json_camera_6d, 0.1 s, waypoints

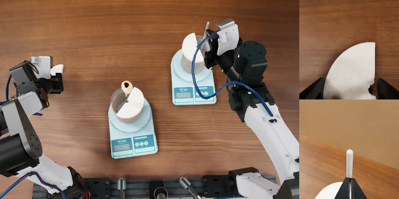R 167 -189 719, -37 -78 50, 91 -42 3, 4. L -358 -85 938, -1 -41 91, 100 0 1, 55. Camera 889, 1 -30 -95
{"right": {"position": [0.167, -0.189, 0.719], "rotation": [-0.182, -0.464, -0.867, 0.909, -0.415, 0.031], "gripper": 0.004}, "left": {"position": [-0.358, -0.085, 0.938], "rotation": [0.003, -0.912, -0.410, 1.000, -0.001, 0.009], "gripper": 0.055}}

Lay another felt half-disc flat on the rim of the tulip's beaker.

{"right": {"position": [0.169, -0.191, 0.727], "rotation": [-0.180, -0.484, -0.856, 0.917, -0.398, 0.032], "gripper": 0.000}, "left": {"position": [-0.358, -0.084, 0.938], "rotation": [-0.003, -0.911, -0.413, 1.000, -0.007, 0.009], "gripper": 0.013}}
